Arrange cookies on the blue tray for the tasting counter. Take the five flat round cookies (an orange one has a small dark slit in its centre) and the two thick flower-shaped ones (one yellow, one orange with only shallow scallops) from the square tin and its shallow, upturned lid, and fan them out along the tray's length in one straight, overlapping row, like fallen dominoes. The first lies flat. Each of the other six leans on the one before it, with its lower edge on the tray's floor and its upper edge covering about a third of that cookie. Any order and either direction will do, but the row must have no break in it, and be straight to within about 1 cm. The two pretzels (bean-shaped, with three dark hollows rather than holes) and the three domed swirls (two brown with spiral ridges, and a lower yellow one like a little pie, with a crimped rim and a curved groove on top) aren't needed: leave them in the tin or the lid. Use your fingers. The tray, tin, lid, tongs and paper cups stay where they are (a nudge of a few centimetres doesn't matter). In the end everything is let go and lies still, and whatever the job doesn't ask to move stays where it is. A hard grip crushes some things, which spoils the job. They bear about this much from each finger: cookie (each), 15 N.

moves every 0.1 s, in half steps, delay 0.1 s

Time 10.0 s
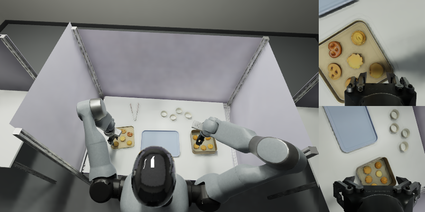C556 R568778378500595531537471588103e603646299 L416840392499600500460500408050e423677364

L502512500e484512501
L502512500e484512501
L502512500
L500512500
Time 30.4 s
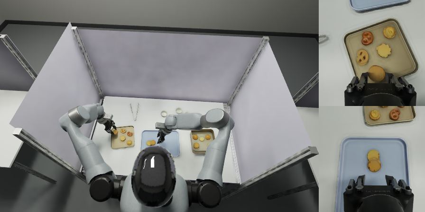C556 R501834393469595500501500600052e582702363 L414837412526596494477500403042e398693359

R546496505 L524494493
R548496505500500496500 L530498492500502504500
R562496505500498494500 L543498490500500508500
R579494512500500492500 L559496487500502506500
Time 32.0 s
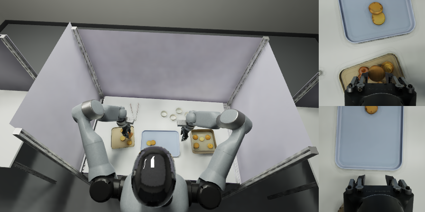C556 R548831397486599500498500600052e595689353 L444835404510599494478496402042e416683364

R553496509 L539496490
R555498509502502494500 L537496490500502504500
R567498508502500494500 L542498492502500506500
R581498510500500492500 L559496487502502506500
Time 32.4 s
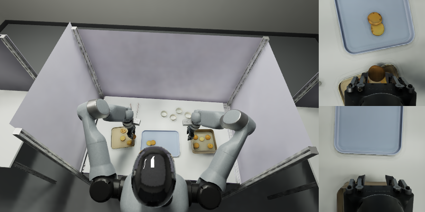C556 R560831398490599500497500600052e597687351 L453834402506600494479496402042e422682366

R557498509 L539498488
R553498509502502496496 L537498490500502504500
R567500508502500494500 L541500490500500508500
R583502509500502492500 L559500485500502506500e521514509
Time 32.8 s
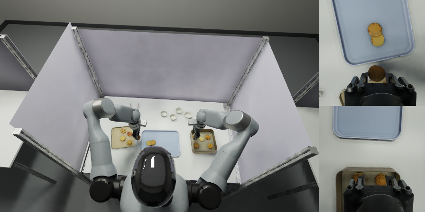C556 R572831399494600500497500600050e600686349 L461834400502600495479495402042e428681367

R554500507 L539500488e498518506
R546504507502502496500 L543500486498500504500
R544508506502500496500 L547500485498500508500
R546510505500500494500 L559498485500502506500
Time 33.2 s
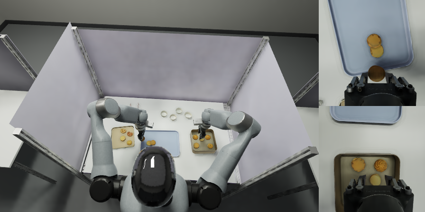C556 R583831401498600500497500600048e602687348 L471833397498600494479494402042e432683369

R530508502 L530498494
R516516499 L524500497500500504500e506512506
R508522500 L524502497e510514505
R506524500 L532500494
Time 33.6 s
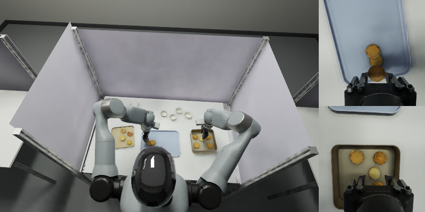C556 R588834401500600500497500600048e602688349 L478833395494600494479493402042e438684370

R506520502 L522500497500500504500
R504516502 L518500497
R504512502 L516500497
R502510502 L512500497
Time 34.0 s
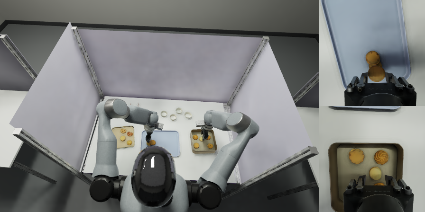C556 R588838401500600500497500600048e602691350 L482833394493600494479493402042e442685370

R502510502 L514502495
R502512502 L516502495500500502500
R502510502 L512500499
R500504502 L510500501
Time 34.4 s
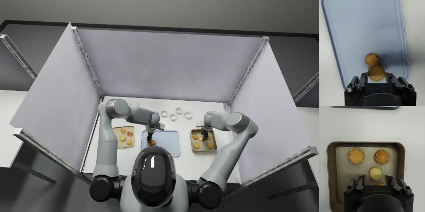C556 R589840401500600500497500600048e602692350 L484833394492599494480493402042e443686370

R500500504
hold
hold
hold
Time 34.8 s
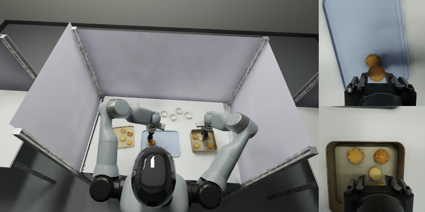C556 R589840401500600500497500600048e602693350 L485833394492600494480493402042e444686370

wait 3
R500506500 L516504499
R500510500 L534506500
R500512500 L546508499
R500514500 L546510501
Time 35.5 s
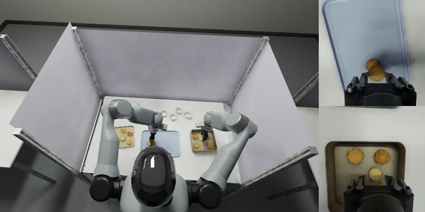C556 R589841401500600500497500600048e602694351 L488833393492599494480492402042e446687371

R500514500 L536520502
R500512500 L524526503
R500508502 L514522503
R500508502 L506520506
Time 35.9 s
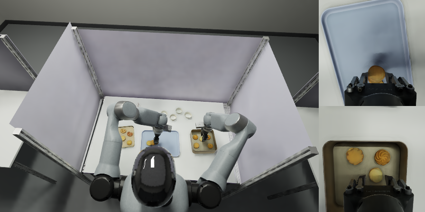C556 R589844401500600500497500600048e601696352 L496838393492599494479492402042e452692372

R500506502 L502518506
R500504502 L500516504
R500504502 L500514504e490518505
R500504502 L498512504e488520505
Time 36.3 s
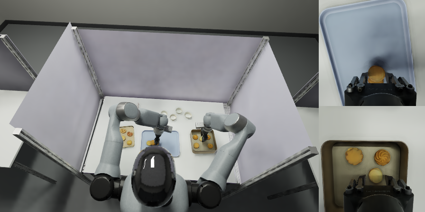C556 R589845401500600500497500600048e601697352 L497841393492599494480492402042e453695372

R500504500 L500512502
R500504502 L498510504
R500504502502500500495 L498506504502500500514
R500502502502500500495 L498502504502502500513
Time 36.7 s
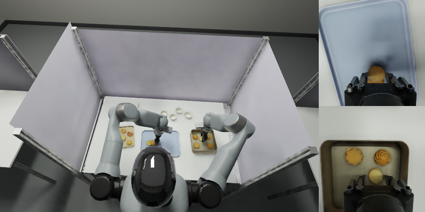C556 R589846401500600500497500600048e601697352 L497843393492599494480492402044e452698373

R500502498500500500494 L498500502500502500509
R500502498500500500494
R500500498500500500494
R500500498500500500494
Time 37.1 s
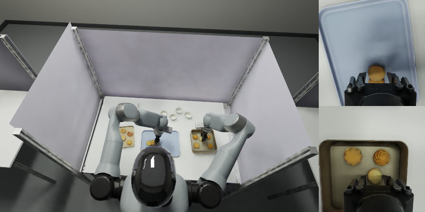C556 R589846402500600501497499600040e601697352 L497843393492599494479492402054e452698373

R500500500500500500494
R500500500500500500494
R500500500500500500495
R500500500500500500495
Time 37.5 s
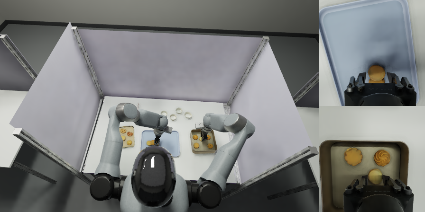C556 R589846401500600501497499600036e601697352 L497843393492599494479492403054e452698373

R500468500500500500495 L498476502
R502436500500500500507 L498452502
R498420504 L484452503
R494424498 L472468500500500496500
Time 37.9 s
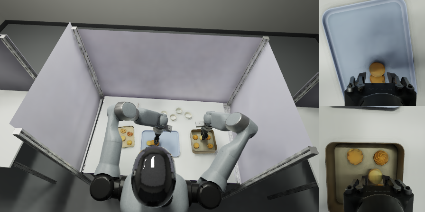C556 R588838402500600501497499600036e602692350 L496838395492600495479493403054e451694372

R492454496 L476486495
R478478495500502504500 L460496502498502492500
R461490488498502506500 L444502505497506488500
R456488492498500508500 L426502510497504490500
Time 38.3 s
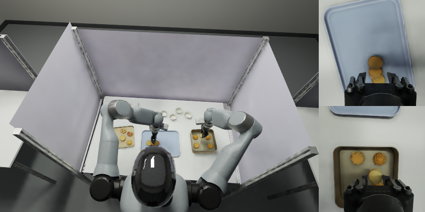C556 R586830401499600501497499600036e602686347 L492835394496600494477493403054e445690372

R444492495501500510500 L436502504497504488500
R431496492501500512500 L436502504497504486500
R423498488499500512500 L428502506497504488500
R450500493498500508500 L454500503498502492500
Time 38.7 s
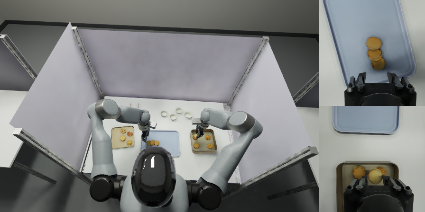C556 R573828400491600501498499600036e602685347 L476836397506600493472495404054e428688370

R447504491498500508500 L456500502498502492500e447504489
R435506490501500510500 L446500505497504488500e437506483
R423506486499500512500 L430502508497502486500
R447504489498500508500 L452502507498502492500
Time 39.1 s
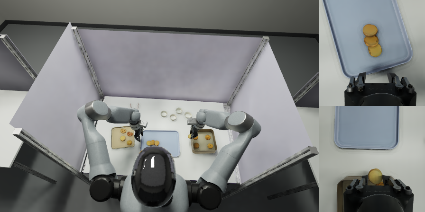C556 R561829399485599501499499600036e601686348 L465836398513599491469495405054e417689367

R450506493500500508500 L453500511500502492500
R435510490499500510500 L447500511499504486500
R425512484499498512500e481512517 L425502512497502488500
R449508491498500508500 L451502511498502492500
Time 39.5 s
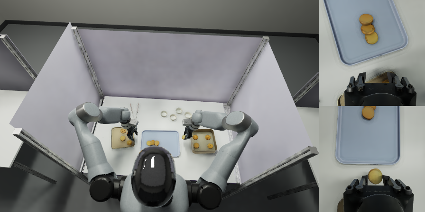C556 R549830397478598501500499600036e600688350 L454836400521597489466496406054e407690363

R451508491498500506500 L455502511500502492500
R435512490501500510500 L442504509499504488500
R423514488501500512500 L424506510497502488500
R449510487498500508500 L448504509498500492500
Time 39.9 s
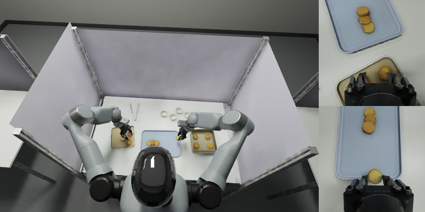C556 R538832396472596502500498600036e597691353 L443837402529595487463498407054e400693360

R449508489498498508500 L455502511500502494500
R437510491499500510500 L450502509499504490500
R427514490499500512500 L439506511497502490500
R450510493498500508500 L452506509498500494500
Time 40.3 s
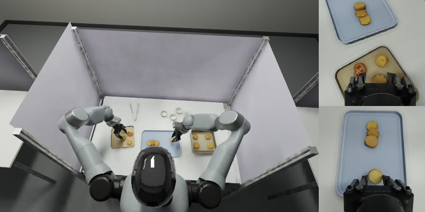C556 R526834394466594501500499600036e595695355 L433837403535592485460500408054e394696358

R460508494500500506500 L476508509
R460506498500500506500 L492508502
R462506492498500506500 L498508498
R468506496500500506500 L498506500
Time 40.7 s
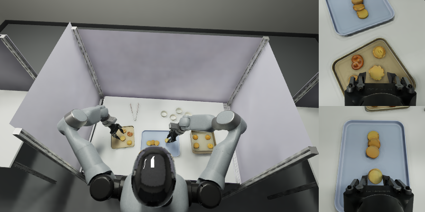C556 R517835393461592501501500600036e593698357 L428839404536592484460500408054e393699357

R476504497 L498506502
R480504497498500504500 L498506502
R482502497 L500504502
R486504499 L500504502
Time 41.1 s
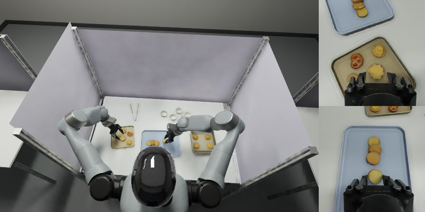C556 R513836392459591501501500600036e592700358 L427840404536592484460500408054e393700357

R484502499500500502500 L500504502500500498500
R486502499 Le490512495
R486502499500500502500 L500504502e490510495
R490502499
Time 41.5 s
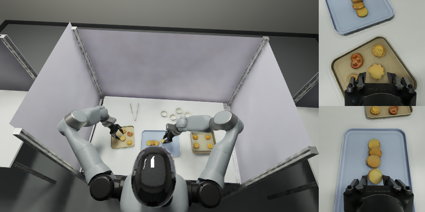C556 R510836392458591501501500600036e591701359 L427840404537592484460500408054e392701357

R496502498
hold
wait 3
R486508499 L502508498
R476516499 L506514496
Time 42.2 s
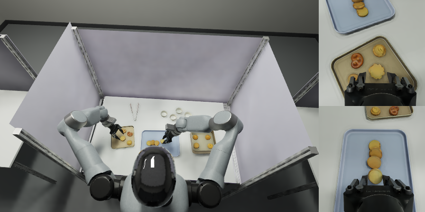C556 R509837392457590501501500600036e590702359 L427841404537592484460500408054e392702357

R478516497 L506514498
R488516501 L508510500
R494516502 L508508502
R496514500 L506508500
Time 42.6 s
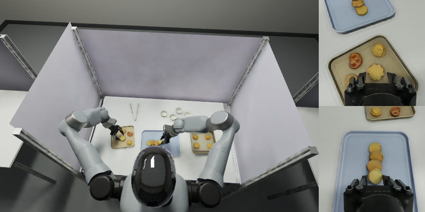C556 R506840392457590501501500600036e588704361 L428843403537591484460500408054e392704358

R496512500 L506508500
R494512500e504518500 L506508502
R494512500e504518500 L506506502
R496510500 L506504502e494508496
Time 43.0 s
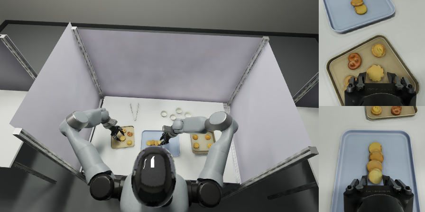C556 R505842392457590501500500600036e587707361 L428845403537592484460499408054e393705358

R502506502500502500514 L506504502502502500495e494508496
R502502502500500500513 L504504500500500498495
R502500500500500500509 L502502498500500498494
L502500500500500500494
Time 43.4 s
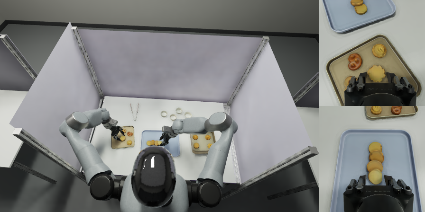C556 R504844392457590501501500600046e587708361 L429846403537592484460500408051e392706358

L502498500500500500494
L502498502500500500494
L504498502500500500495
hold
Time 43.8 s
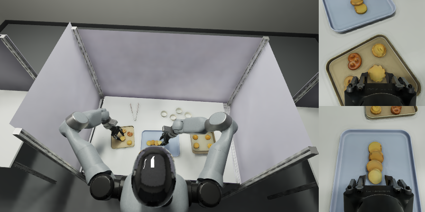C556 R504844392457590501501500600048e588708361 L429846403537592484460500408043e392706358

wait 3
R506474500 L494482502500500500495
R514450499 L486466505500500500507
R532448504502500498500 L488460507
R546462501500500496500 L496464502
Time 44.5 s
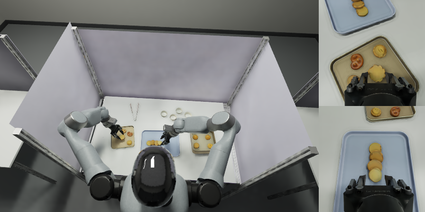C556 R506838392457590501501500600048e590704360 L428841404537592484460500408043e391703357

R566480496500500492500 L512476499500498500500
R576492496499502490500 L520488497502496502500
R578496494499502490500 L524492493500496504500
R550496497500502492500 L516494495
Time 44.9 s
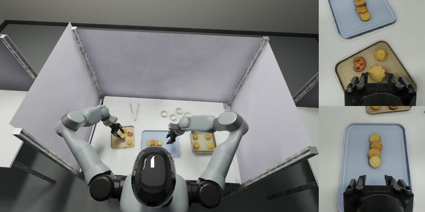C556 R517834391461592501501500600048e595698356 L430837404536592485461500408043e390700355

R548496497500502492500 L528498494500496502500
R562494495500500492500 L542500492502492504500
R580494496499502490500 L553496489502494506500
R554496497500502492500 L537496490
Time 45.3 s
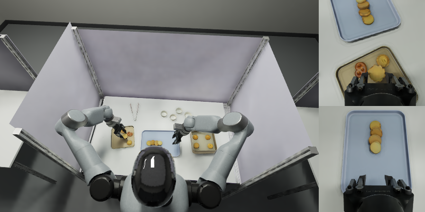C556 R531833390467594501502500600048e600694352 L436836403533593488466500406043e391697356

R552496497500500492500 L540496492500496502500
R564494494500500492500 L546498493500492506500
R578494498499502490500 L558498491500494506500
R552496497500502494500 L542496494
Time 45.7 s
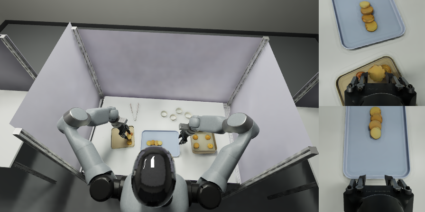C556 R543832390472596501503500600048e603691349 L445836402530595489470499405043e395695357

R550496497500502494500 L536498492502496502500
R564496494499500490500e507478486 L544498496502492506500
R576496496499502490500e507476484 L557496489500494506500
R552496497500502494500 L540496494
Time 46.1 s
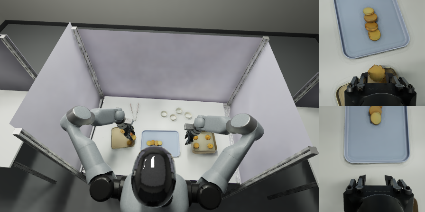C556 R554831389478597501503500600048e605688346 L453835400527596491475498403043e398693360

R554498497500502492500 L536498494502496504500
R566498498499500490500 L544500496502492506500
R578500498499502490500 L559496489500494504500
R554500499500502494500 L536498492
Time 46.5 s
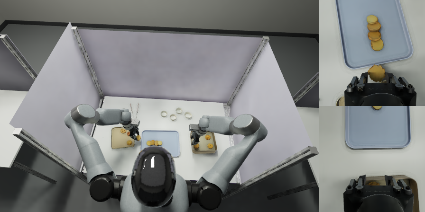C556 R566831388483599500504500600048e607685343 L462835399524597493479498402043e403692362

R554500499500502494500 L534500492500496504500e529494512
R566498500499500490500 L542502494502492508500e537494516
R580500500499502488500 L555498489502494508500
R552500501502502494500 L538498492
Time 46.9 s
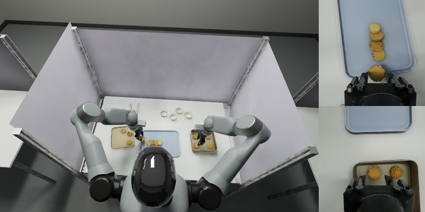C556 R578831387489599500504500600048e609684341 L470834398520598495484499401043e410691365

R554500499502502494500 L536500492500496502500
R568500498500502492500 L542502492500492506500
R580500498499502490500 L557500489502494506500
R556498501500502492500 L538500492e545488512
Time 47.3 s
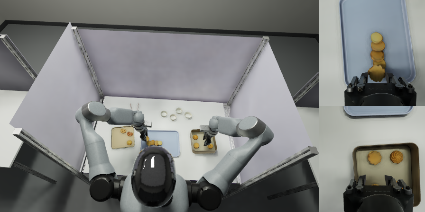C556 R590831387494600500505500600048e611683339 L479833397517599497489499401043e416691367

R546502499500502494500 L540500492500494504500e555486511
R546508499500500494500 L544498498502492508500
R548510497500502494500 L552496497502494506500
R528506498 L528500498
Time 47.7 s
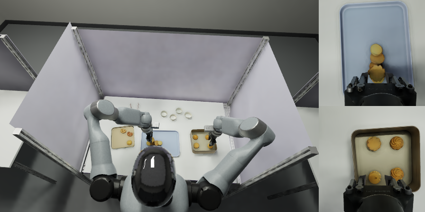C556 R600832387498600500505500600048e612683338 L488833395513599498493499400043e426689369

R514514499 L522502499500498502500e540490504
R508522500 L524502501502496504500e548486503
R506524500 L526498505504498504500
R504518502 L518498505502496502500
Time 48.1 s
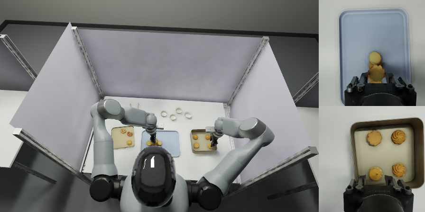C556 R602835386499600500506500600048e612685338 L494833393511599499495499400043e433688370

R504514504 L516500503
R502512502 L514502501500498502500e528494500
R502512502 L514502499e530492500
R502510504 L512498505502498502500
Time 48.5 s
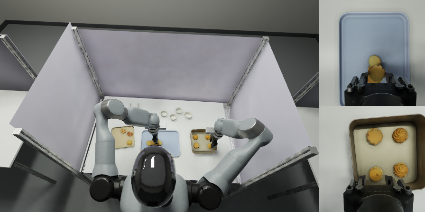C556 R603838386499600500506500600048e612688339 L497833393510600499497499400043e437688371

R502510504 L510498507
R502508504 L510498503
R500504502 L506500504
R500500504 L502502504e510496499
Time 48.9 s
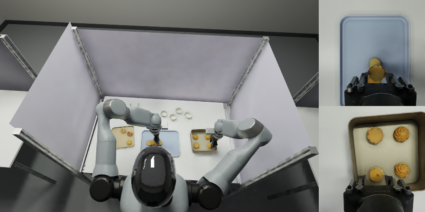C556 R603840386499600500506500600048e612689340 L499833393509600499498499400043e440687371

R500500504 Le510496499
R500500504 L498500506
R500500504 L498498506
L498500504
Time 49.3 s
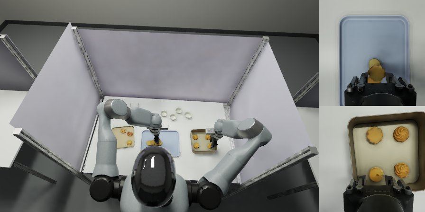C556 R603840386499600500506500600048e612689340 L499833393509600499498499400043e441687371

hold
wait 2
R500504500 L518502501
R500508500 L534504500
R500512500 L546510497
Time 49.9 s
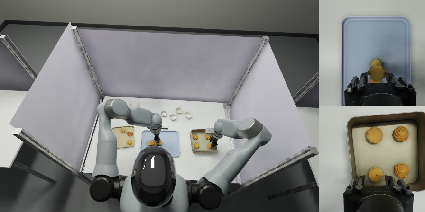C556 R603840386499600500506500600048e612689340 L500833394509600500499500400043e442687371

R502514502 L546514497
R502512502 L536522498
R502510500 L524528499
R500510500 L516526497
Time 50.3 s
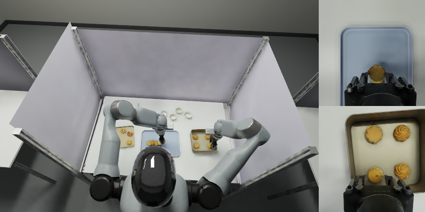C556 R604843387499600500506500600048e612691342 L509836394509600500498500400043e448691372

R500508500 L510522495
R500506500 L504520496
R500504502 L502518496
R500504500 L502516496
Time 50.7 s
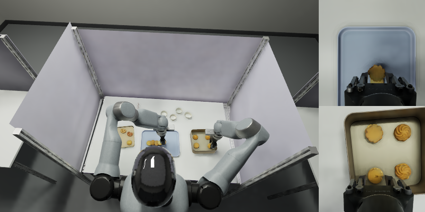C556 R604845387499600500506500600048e612693342 L510840394509600500499500400043e450695373

R500504500 L502514496
R500504500 L502514496
L502512496
R500504500500500500495 L502508496500500502514
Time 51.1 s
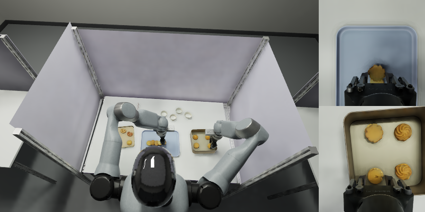C556 R604845387499600500506500600048e612693342 L510842394509600500499500400043e451697373

R500504500500500500495 L502506496500500502513
R500502500500500500494 L502504496500500500509e492510502
R500500500500500500494 L500502496e490510503
R500500500500500500494 L500502494
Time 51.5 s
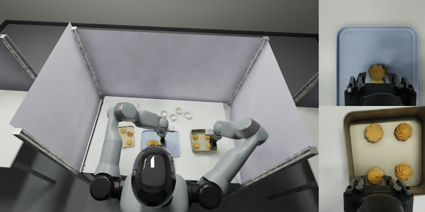C556 R604846387500600500506500600042e611694343 L510843394509600501499501400055e451698373

R500500500500500500494 L502502492
R500500500500500500495 L502502494
hold
R500500500500500500507
